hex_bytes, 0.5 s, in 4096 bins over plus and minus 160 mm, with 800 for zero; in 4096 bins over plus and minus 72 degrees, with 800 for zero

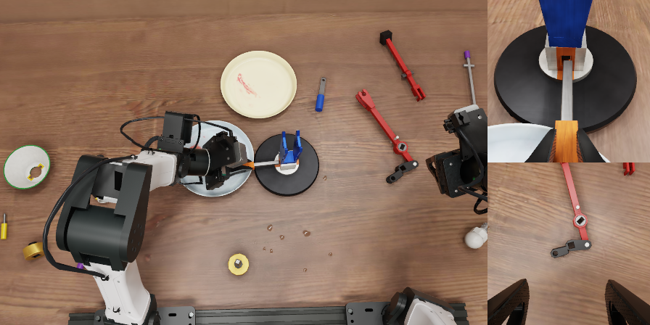R 347 706 243, -11 87 47, 96 -4 29, 52. L -7 877 291, 86 49 10, 12 0 -99, 14. Camera 917, -1 95 32, 100 1 0

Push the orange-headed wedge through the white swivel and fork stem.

80080080080080080074385B7F18A9800800800FFF
